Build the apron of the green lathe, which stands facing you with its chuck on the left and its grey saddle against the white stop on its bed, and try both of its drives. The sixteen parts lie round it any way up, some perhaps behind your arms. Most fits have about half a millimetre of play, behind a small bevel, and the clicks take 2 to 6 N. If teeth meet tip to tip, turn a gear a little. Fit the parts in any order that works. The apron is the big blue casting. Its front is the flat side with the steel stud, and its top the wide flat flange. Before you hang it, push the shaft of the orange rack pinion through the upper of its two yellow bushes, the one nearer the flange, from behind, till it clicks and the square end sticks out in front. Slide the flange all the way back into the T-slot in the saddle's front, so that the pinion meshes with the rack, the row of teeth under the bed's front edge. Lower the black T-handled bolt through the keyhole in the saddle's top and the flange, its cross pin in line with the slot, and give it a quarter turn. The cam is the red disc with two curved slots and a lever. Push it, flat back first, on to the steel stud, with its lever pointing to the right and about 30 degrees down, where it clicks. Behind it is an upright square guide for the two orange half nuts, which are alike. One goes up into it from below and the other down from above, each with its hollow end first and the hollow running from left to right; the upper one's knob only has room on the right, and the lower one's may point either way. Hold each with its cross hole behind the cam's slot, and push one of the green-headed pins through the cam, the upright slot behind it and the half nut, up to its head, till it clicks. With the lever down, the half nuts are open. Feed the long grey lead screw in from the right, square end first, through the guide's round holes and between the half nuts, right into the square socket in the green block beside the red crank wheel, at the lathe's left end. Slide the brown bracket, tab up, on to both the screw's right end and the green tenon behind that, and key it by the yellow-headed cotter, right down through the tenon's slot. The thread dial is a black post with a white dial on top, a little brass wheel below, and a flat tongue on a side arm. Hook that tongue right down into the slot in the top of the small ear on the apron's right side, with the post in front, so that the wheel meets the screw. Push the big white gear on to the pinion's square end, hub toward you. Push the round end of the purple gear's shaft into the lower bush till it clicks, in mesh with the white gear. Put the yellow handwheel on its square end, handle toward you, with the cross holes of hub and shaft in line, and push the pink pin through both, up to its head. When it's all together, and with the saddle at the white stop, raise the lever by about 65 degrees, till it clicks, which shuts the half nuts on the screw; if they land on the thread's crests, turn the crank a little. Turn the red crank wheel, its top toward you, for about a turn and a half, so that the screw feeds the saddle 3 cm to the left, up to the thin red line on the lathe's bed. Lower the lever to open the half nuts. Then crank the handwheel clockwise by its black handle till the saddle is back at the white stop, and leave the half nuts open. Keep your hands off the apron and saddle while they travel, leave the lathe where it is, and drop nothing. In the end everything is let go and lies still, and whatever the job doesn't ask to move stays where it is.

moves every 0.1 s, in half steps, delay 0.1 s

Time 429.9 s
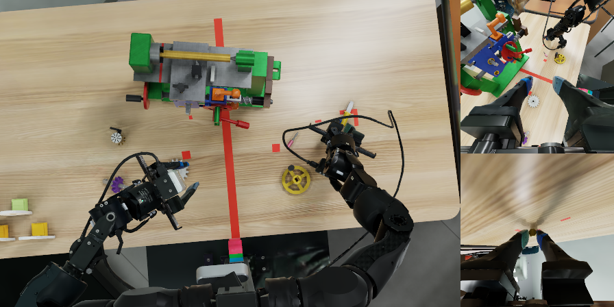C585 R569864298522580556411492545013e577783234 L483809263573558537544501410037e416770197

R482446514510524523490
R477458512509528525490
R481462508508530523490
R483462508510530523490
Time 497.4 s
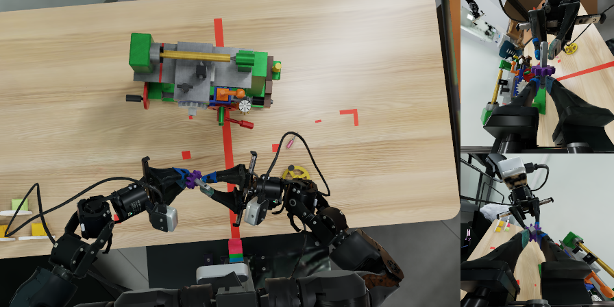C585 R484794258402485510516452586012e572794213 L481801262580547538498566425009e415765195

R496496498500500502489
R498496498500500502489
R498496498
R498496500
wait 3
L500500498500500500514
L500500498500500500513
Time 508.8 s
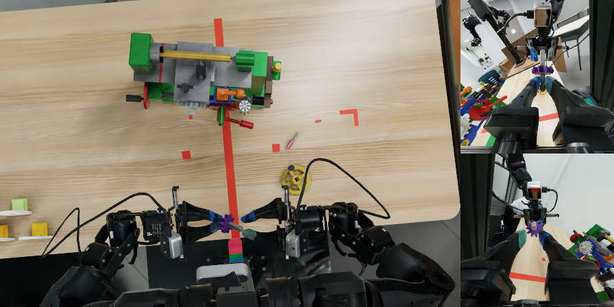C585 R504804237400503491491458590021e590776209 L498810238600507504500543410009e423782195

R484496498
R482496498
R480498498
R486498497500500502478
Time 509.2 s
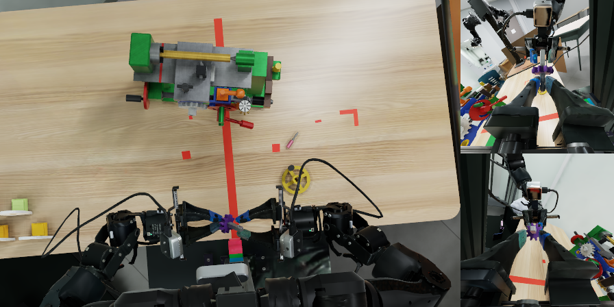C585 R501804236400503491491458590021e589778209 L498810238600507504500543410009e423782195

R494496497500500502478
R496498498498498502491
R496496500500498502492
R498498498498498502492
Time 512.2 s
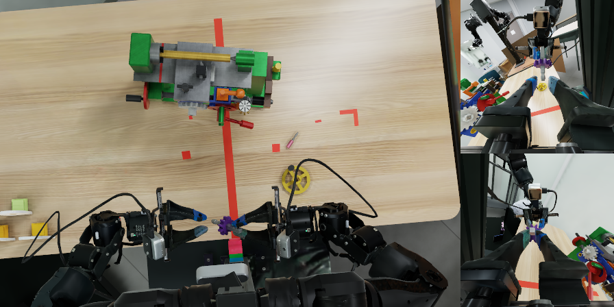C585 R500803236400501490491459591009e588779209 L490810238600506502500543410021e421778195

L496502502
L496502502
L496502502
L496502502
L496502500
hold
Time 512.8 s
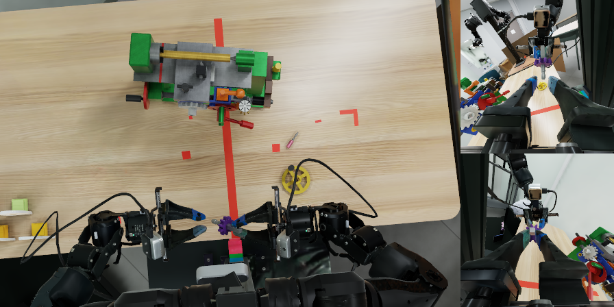C585 R500803236400501490491459591009e588779209 L489810238600507503500543410021e420777194

hold
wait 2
R493508513509504493492 L487500511496488500500
R485514527519508488492 L474500519490478499500
R476516536526510485492 L459504526484472500500
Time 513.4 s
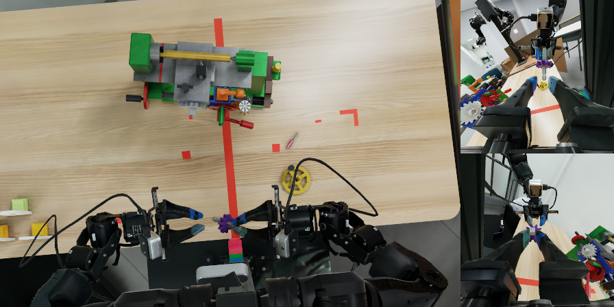C585 R499806239401508493490454588009e588780210 L487809240599505510507540409021e420776193

R470514537528510483492 L453504529482470500500
R470514539530510483492 L451504531482468502500
R468514539530510483492 L453504529482468500500
R468516539530510483492 L453504529482468500500
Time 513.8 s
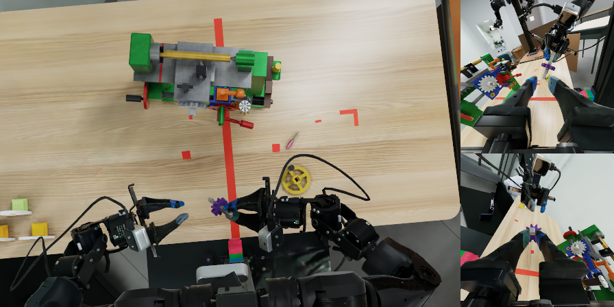C585 R495811246402521502489440580009e586782211 L479809246595507529526529408021e418772191

R468514537530510483492 L453502529482468500500
R468516537528508483492 L453502529482470500500
R466514537528508483492 L455500530482470498500
R466516539530510483492 L455502530482470500500
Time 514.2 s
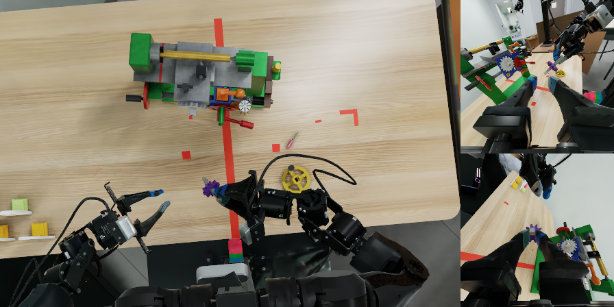C585 R490815254407533515484426566009e581787214 L468810253586511550547517414021e416766189

R468520537528510483492 L455502530482470500500
R470520535526510481492 L455500528482470498500
R470520537528510481492 L455500528482470498500
R470516533528510483492 L457502528482470500500
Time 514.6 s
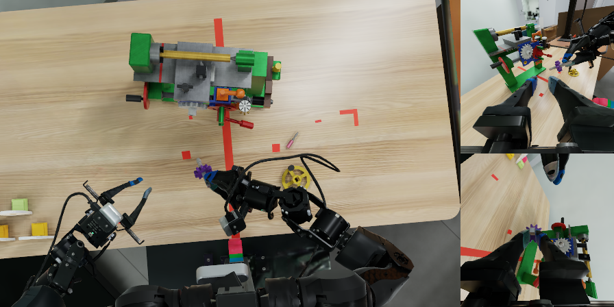C585 R485820263414542530477417551009e575791217 L458810260573518566566506425021e414761190

R473516531528510481492 L457502530482470500500
R473512529528510481492 L463500526484474498500
R475510526528512483492 L467500523486476499500
R477508524526512483492 L485500511492488499500
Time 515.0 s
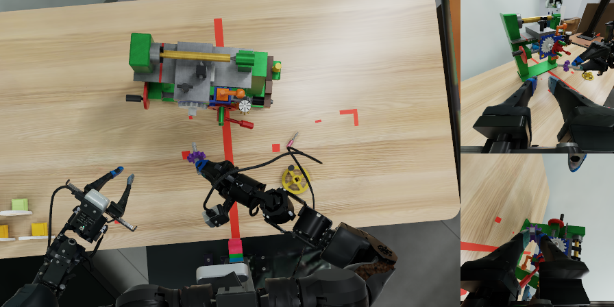C585 R480824271425546548467411532009e568795220 L448810267555527579582497443021e413755192

R478508522526512483492
R477504524528512483492 L504502496
R478506522528512481492 L504500498
R478506522528512481492 L504500498
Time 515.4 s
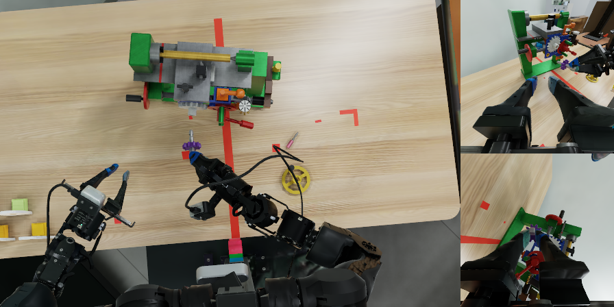C585 R478826276435544562458411520009e563797221 L447810267554528579583496445021e413754193

R478506520526510483492
R485506511515506489492e483496530
R489504511509504493492e490492535
R490500515511502493492
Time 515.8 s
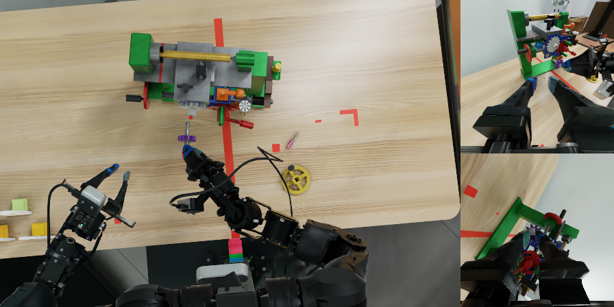C585 R474827280444541572450414509009e557798224 L448810267554528579583496444021e413754193

R494502516511504493492
R491498507506502497492
R491498507e494494519
R495496512e498492522
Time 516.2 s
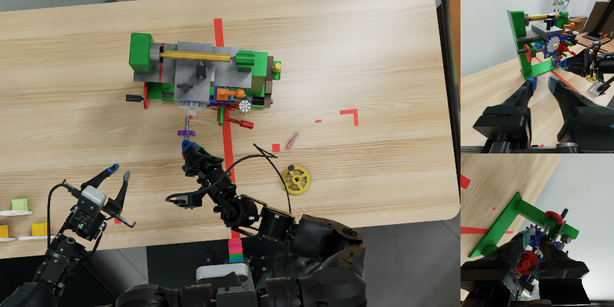C585 R474828283447540575447416507009e556798227 L448810267554528579583496444021e413754193

R495496514
R497498508
hold
R496498498
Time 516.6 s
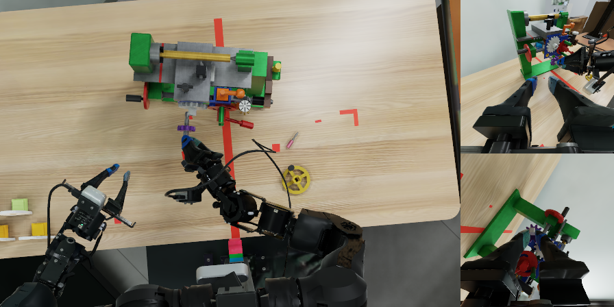C585 R474828285447539576447416506009e555797230 L448810267554528579583496444021e413754193

R496498498
R496498498
R496498500
R496498500
R496498500
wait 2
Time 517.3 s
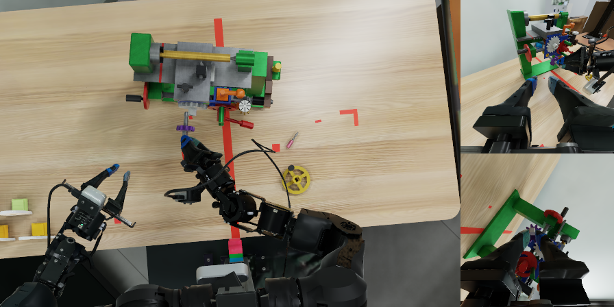C585 R474827285447539575447415506009e555797230 L448810267554528579583496444021e413754193

hold
R500502504
R499502510500502498492
R498502516
R499502512
R503502508
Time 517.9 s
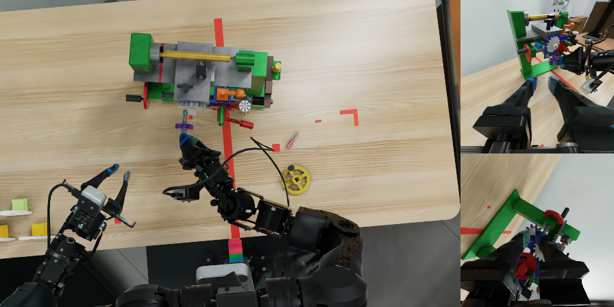C585 R473828287448539576446416506009e554797231 L448810267554528579583496444021e413754193

R501498508
R501496510
R503498512
R501498512
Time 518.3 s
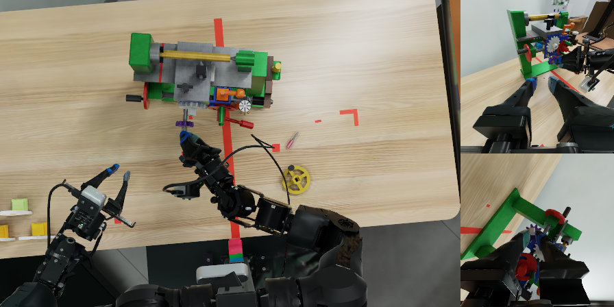C585 R473828288447539575446416506009e554796231 L448810267554528579583496444021e413754193

R503500514
R504500517
R500500500500500500492
R500500500
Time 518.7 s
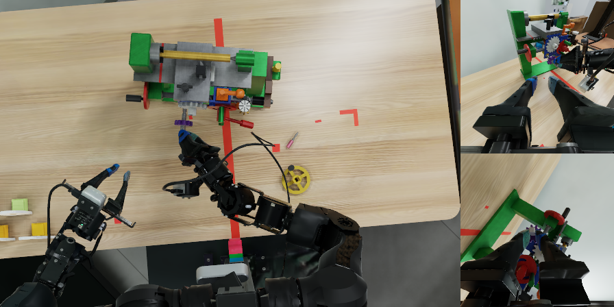C585 R473828288446539574447416506009e554796232 L448810267554528579583496444021e413754193

hold
hold
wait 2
R504498500496498500492
R508496499494496501492
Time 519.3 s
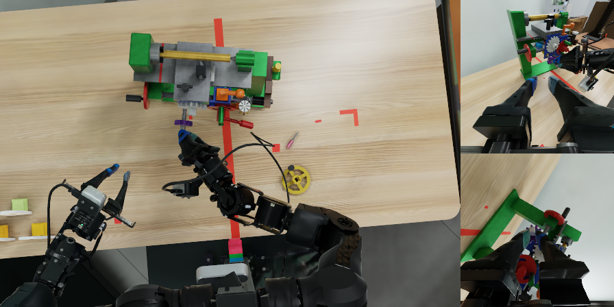C585 R473828288446539575447416506009e554796232 L448810267554528579583496444021e413754193

R508498501494496501492
R507498507
R503498508
R503498510
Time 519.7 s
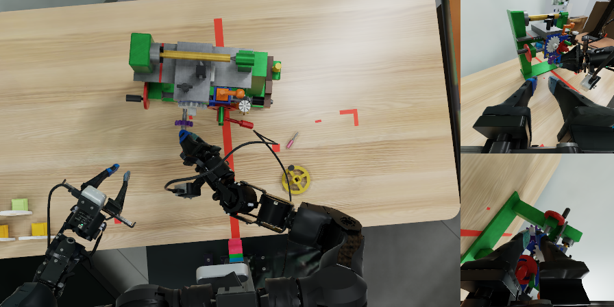C585 R473828288444541572447415508009e555796232 L448810267554528579583496444021e413754193

R503498512
R507498515
R500500500500500500492
hold
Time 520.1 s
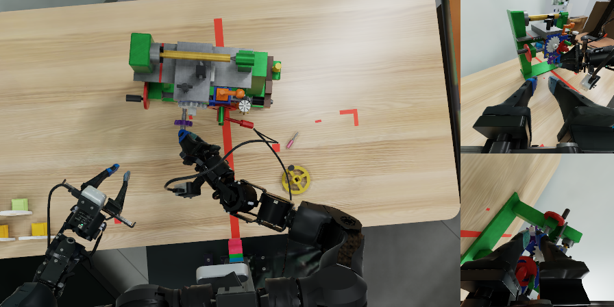C585 R473828288443542571447415508009e555796233 L448810267554528579583496444021e413754193

hold
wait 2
R504498498500498500492
R504496496498496500492
R506498501
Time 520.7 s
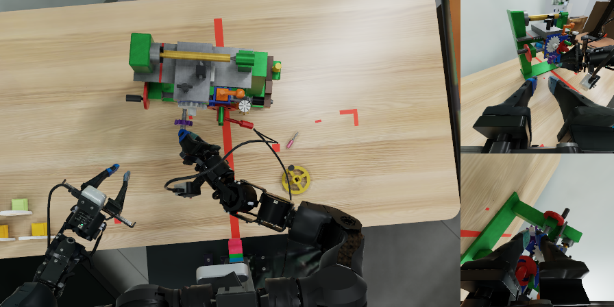C585 R473827288443542571447415507009e555796233 L448810267554528579583496444021e413754193

R504500504
R503500508
R501500508
R503500510
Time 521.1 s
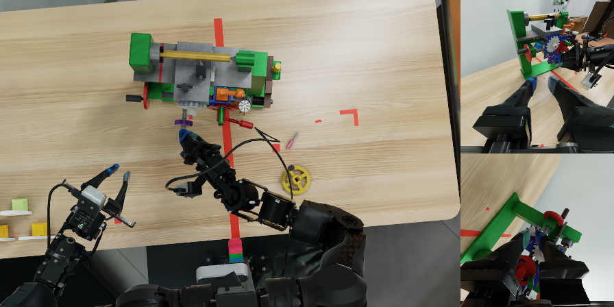C585 R473827289443542571447416507009e555795233 L448810267554528579583496444021e413754193

R503500510
R503500512
R501500512
R501502508
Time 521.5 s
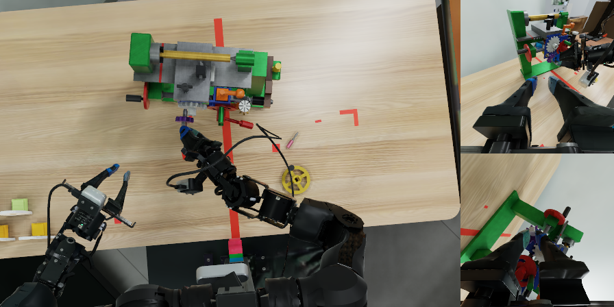C585 R473827290443542571447416507009e555795234 L448810267554528579583496444021e413754193

R502500504
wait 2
R502498500500498500492
R504496498502496500492
R504498504
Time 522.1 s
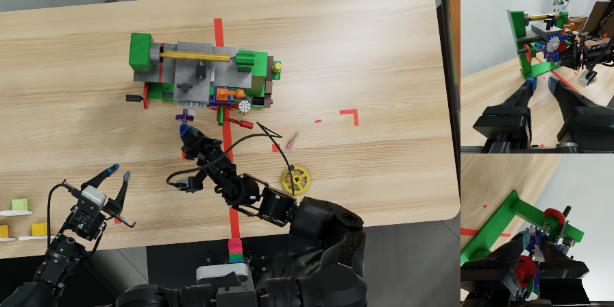C585 R473827291443542570447416507009e555795234 L448810267554528579583496444021e413754193

R503498510
R501498510
R501498510
R503498514
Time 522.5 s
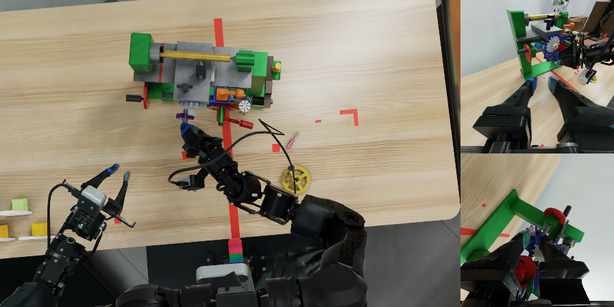C585 R474827292442542570447416506009e556794235 L448810267554528579583496444021e413754193

R502498516
R502498518
R502498518
R502498518
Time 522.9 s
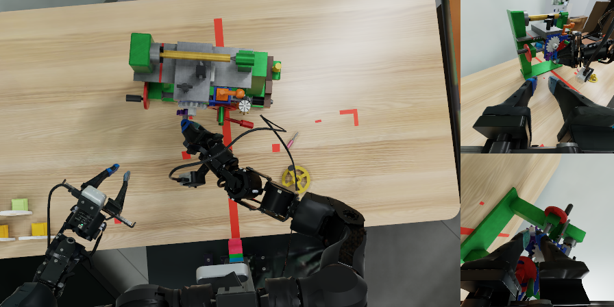C585 R474827294441542569447416506009e555794236 L448810267554528579583496444021e413754193

R504496517502504500492
R508494517504506498492
R509494515504506498492
R512494515506506499492
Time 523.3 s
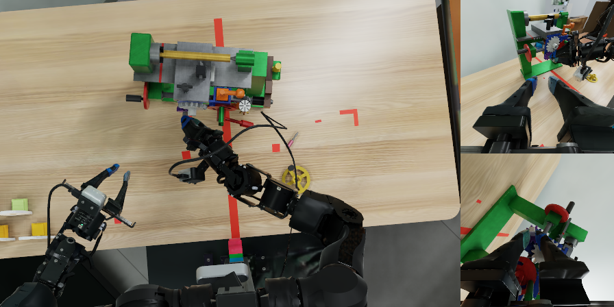C585 R474827296442542570447416506009e555793237 L448810267554528579583496444021e413754193

R514492520506506499492
R512492517506506499492
R512490517506506499492
R512490517506506499492
R512492517506506501492
R510490517506506501492
R512492517504506498492
R511492515504506498492
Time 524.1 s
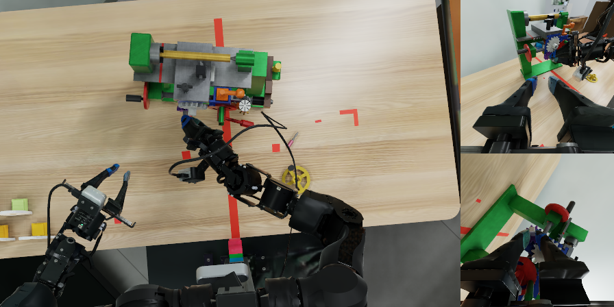C585 R474827296442541570447416506009e555793237 L448810267554528579583496444021e413754193

R511492515504506500492
R511492515504506500519
R511492515504506500519
R505496509502502500514
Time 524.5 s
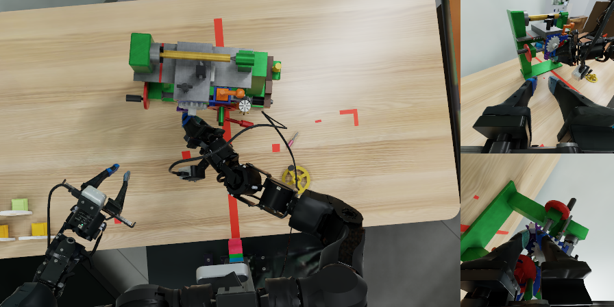C585 R475828297444542572446416507024e554793237 L448810267554528579583496444021e413754193

R501490508
R501490508
R501490506
R503492506
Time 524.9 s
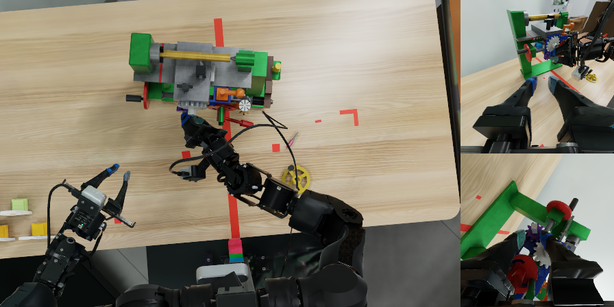C585 R475827297444541572446416506026e556793236 L448810267554528579583496444021e413754193

R520484484
R538474464
R551486455493510507516
R549506455484516514516
R541526450476518520510
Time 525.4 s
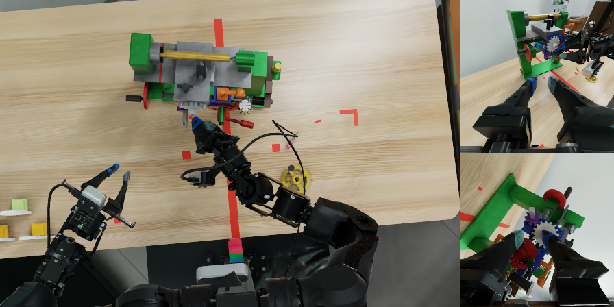C585 R485822294448537577452413510040e563794231 L448810267554528579583496444021e413754193

R534536445472516521500
R532540445470516521500
R532536447470516521500
R530536447471514523500
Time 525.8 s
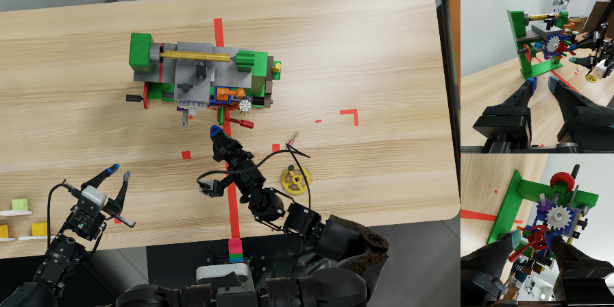C585 R493826287455541579469410530041e568795222 L448810267554528579583496444021e413754193

R530534447471514523500
R532536447471516523500
R530532447471516523500
R530532447471516523500
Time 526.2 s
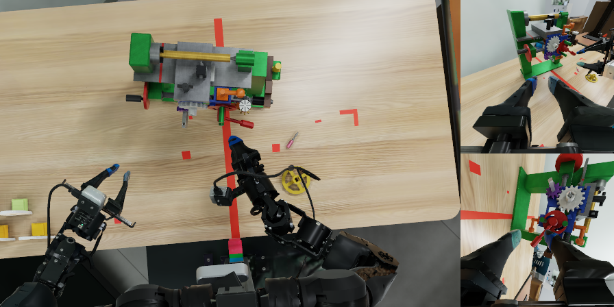C585 R502829282460546579489412546041e572794214 L448810267554528579583496444021e413754193

R530532447473516525500
R529532449473516525500
R530532447471516523500
R527530451473514525500
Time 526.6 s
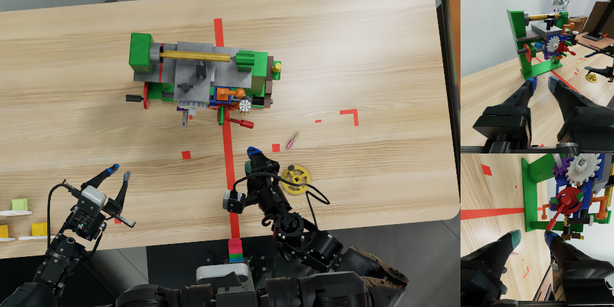C585 R511833276465551578512419558041e576792207 L448810267554528579583496444021e413754193

R525530454473514525500
R524530460473514525500
R520528464473514527500
R522530466475516528500
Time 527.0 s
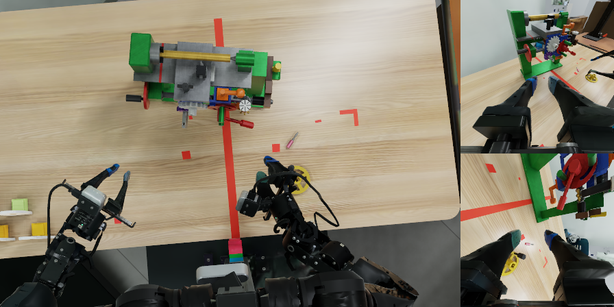C585 R518838271467557575533433566041e579789202 L448810267554528579583496444021e413754193

R524530466475516526500
R524532464475516526500
R526532466475516526500
R524532466475516526500
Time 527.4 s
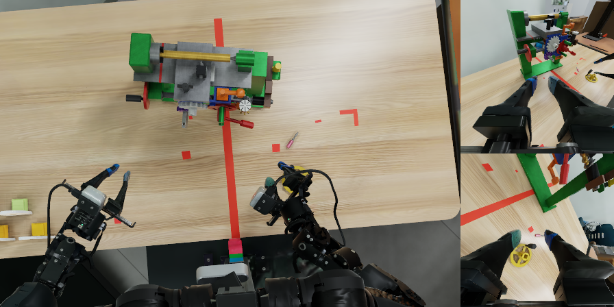C585 R524841269467561572551448568041e581787199 L448810267554528579583496444021e413754193

R526530466475516526500
R526530466475516528500
R526530466475516528500
R526530466475516526500e500490476
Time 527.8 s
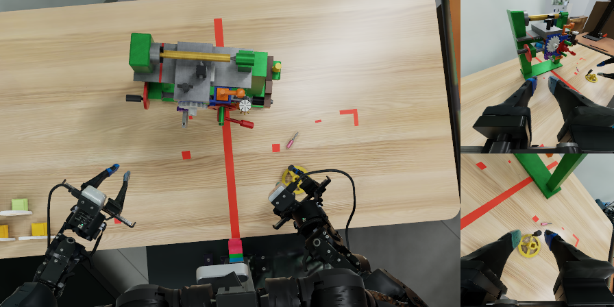C585 R531845266467566567569468565041e582784196 L448810267554528579583496444021e413754193

R524528466477516526500e498492476
R511520473484510518500
R503518474486508517500
R502516476486510519500
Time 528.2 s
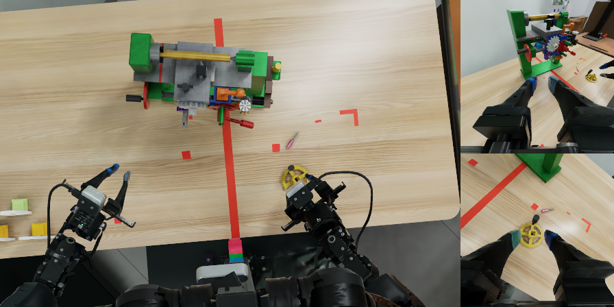C585 R538849264466570563579485559041e583782193 L448810267554528579583496444021e413754193

R507518475486510517500
R502514478488506515500
R500512478491504513500
R500512480491504513500
